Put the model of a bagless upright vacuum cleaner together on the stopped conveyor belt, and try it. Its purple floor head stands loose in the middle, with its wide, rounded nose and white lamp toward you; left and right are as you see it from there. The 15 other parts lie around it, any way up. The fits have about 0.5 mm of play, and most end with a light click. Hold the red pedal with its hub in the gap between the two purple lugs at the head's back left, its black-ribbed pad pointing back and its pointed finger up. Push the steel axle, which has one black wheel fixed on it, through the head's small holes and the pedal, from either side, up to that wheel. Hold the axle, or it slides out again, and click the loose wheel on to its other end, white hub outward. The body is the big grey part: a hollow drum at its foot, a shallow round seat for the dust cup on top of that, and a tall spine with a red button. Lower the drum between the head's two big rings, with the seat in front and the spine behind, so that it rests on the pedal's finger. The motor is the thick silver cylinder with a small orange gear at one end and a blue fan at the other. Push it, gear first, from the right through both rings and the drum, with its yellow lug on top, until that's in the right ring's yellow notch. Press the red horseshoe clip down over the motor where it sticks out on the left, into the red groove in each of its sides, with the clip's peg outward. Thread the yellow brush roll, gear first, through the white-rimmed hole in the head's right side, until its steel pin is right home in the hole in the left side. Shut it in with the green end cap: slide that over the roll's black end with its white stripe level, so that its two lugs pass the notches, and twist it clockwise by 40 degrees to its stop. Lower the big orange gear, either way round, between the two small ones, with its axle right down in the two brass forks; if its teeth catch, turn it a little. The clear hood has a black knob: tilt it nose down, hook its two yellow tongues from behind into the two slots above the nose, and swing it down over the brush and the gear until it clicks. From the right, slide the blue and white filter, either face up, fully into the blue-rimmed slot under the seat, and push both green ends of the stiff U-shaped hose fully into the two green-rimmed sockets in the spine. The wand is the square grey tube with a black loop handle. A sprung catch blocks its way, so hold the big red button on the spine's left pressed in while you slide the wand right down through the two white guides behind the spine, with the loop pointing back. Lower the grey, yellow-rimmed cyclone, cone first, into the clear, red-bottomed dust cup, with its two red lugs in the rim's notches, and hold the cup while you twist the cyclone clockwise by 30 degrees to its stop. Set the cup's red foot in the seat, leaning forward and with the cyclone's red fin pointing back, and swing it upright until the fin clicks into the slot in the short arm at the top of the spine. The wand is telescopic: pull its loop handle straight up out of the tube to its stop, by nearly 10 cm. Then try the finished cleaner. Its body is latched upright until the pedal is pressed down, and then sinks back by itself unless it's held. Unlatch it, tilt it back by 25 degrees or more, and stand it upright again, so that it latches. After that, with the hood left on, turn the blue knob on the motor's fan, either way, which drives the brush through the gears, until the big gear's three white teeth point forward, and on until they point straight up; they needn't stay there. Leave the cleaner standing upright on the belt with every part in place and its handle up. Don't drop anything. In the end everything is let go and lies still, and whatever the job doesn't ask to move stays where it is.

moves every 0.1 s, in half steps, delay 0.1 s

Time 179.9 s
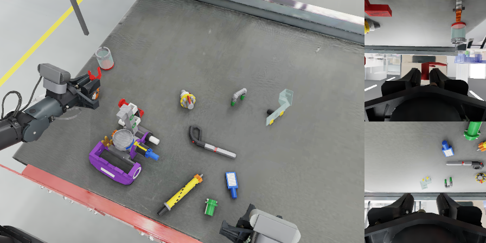C560 R547646279531556576407500538037 L436645371544531584411506545014

L461516500467478474490
L463520497462476474490
L467520493461478472490
L473518491463478469490
L480518486463482471490
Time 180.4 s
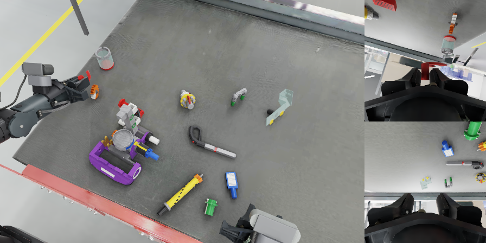C560 R547646279531556576407500538037 L429646370538541583408529528014

L485518484463484469490
L490516480462486467490
L495514476462486467490
L500512472461488466490
L504512471461490466490
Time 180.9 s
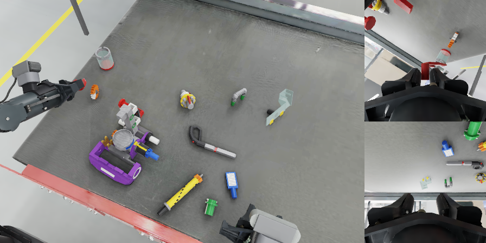C560 R547646279531556576407500538037 L427645365540551576416554507014

L511510466461492464490
L516506464461496464490
L521500460461498464490
L527498458460500462490
L530494454459502460490
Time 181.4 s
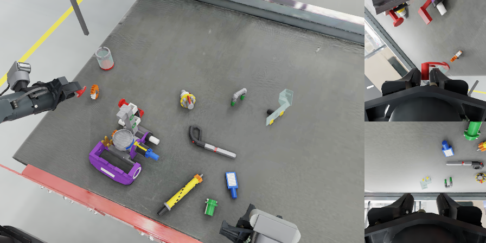C560 R547646279531556576407500538037 L429641358550555567432573490014

L534490453459504460490
L538482449461506459490
L542478448460508457490
L543474445460510457490
L545472444462514457490
